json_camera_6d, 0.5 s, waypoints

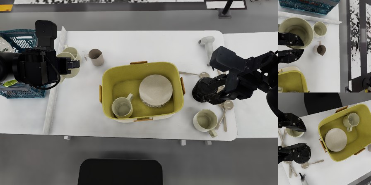R 248 -1 632, -27 21 94, 37 -88 30, 35. L -257 -117 712, 8 -20 98, 100 5 -7, 8. Camera 845, -5 -35 -94
{"right": {"position": [0.248, -0.001, 0.632], "rotation": [-0.889, -0.429, -0.160, 0.370, -0.879, 0.302], "gripper": 0.035}, "left": {"position": [-0.257, -0.117, 0.712], "rotation": [0.035, -0.978, -0.207, 0.996, 0.050, -0.068], "gripper": 0.008}}

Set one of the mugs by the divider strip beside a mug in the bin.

{"right": {"position": [0.248, -0.001, 0.632], "rotation": [-0.889, -0.429, -0.159, 0.371, -0.879, 0.301], "gripper": 0.034}, "left": {"position": [-0.058, -0.079, 0.688], "rotation": [0.141, -0.966, -0.218, 0.979, 0.169, -0.114], "gripper": 0.000}}
